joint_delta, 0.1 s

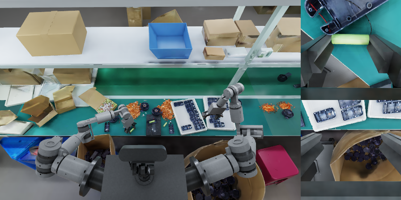R joints 131 -52 -82 -99 51 138 28, 407 -469 296, 2 2 -100, -2 -100 -2, 74. L joints 39 86 -25 -55 -61 73 -109, 431 149 14, -12 -13 -98, 76 -64 -1, 50. Camera -162 -30 1439, 54 1 -84, 0 -100 -1

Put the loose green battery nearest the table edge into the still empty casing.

R501503501503501500497500 L500500500500500500500495
